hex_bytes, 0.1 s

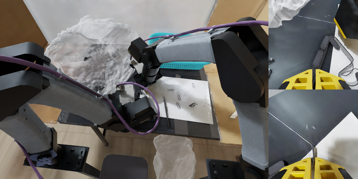R 21 545 407, -13 97 21, 83 -1 56, 1. L -36 539 316, 7 64 77, 99 -16 4, 0. Camera 561, -4 82 58, 100 5 0

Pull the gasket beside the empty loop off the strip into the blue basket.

80A7FE7F9800800800FFF800800800800800800FFF
